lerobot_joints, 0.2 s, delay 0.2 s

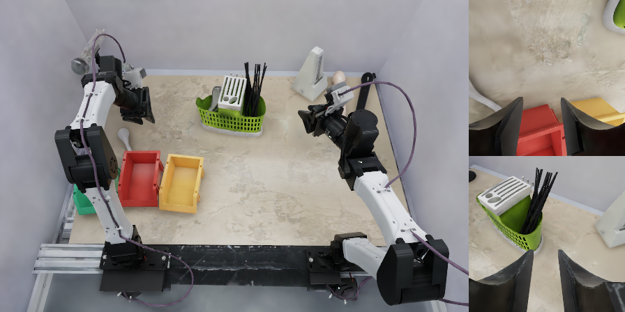R joints 5 62 42 15 -24 -2, 368 -193 279, 86 50 -10, 51 -86 -1, 30. L joints 7 116 101 -56 19 5, 436 311 130, 35 -28 -89, -8 -96 27, 42. Camera -152 11 975, 47 0 -88, 1 -100 0
{"right_j1.pos": 5.0, "right_j2.pos": 62.3, "right_j3.pos": 41.5, "right_j4.pos": 14.6, "right_j5.pos": -24.1, "right_j6.pos": -1.9, "right_grip.pos": 35, "left_j1.pos": 7.4, "left_j2.pos": 115.8, "left_j3.pos": 100.6, "left_j4.pos": -55.7, "left_j5.pos": 18.9, "left_j6.pos": 5.1, "left_grip.pos": 49}

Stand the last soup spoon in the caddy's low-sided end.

{"right_j1.pos": 5.0, "right_j2.pos": 62.3, "right_j3.pos": 41.5, "right_j4.pos": 14.6, "right_j5.pos": -24.1, "right_j6.pos": -1.9, "right_grip.pos": 36, "left_j1.pos": 11.0, "left_j2.pos": 119.8, "left_j3.pos": 102.8, "left_j4.pos": -62.3, "left_j5.pos": 5.4, "left_j6.pos": -6.3, "left_grip.pos": 47}
